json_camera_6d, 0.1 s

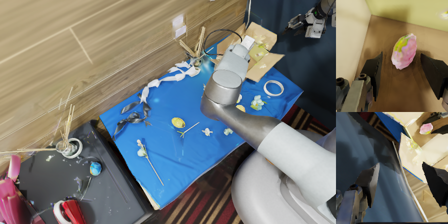R 534 -344 876, -13 11 98, -99 -5 -13, 54. L 399 -293 1080, 40 -22 89, 78 59 -20, 46. Camera 897, -6 -44 -90
{"right": {"position": [0.534, -0.344, 0.876], "rotation": [-0.030, 0.993, -0.115, -0.991, -0.045, -0.129], "gripper": 0.054}, "left": {"position": [0.399, -0.293, 1.080], "rotation": [0.485, -0.776, -0.403, 0.779, 0.593, -0.204], "gripper": 0.046}}

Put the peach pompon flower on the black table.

{"right": {"position": [0.534, -0.344, 0.876], "rotation": [-0.030, 0.993, -0.115, -0.990, -0.045, -0.130], "gripper": 0.054}, "left": {"position": [0.386, -0.287, 1.053], "rotation": [0.486, -0.776, -0.402, 0.779, 0.593, -0.203], "gripper": 0.047}}
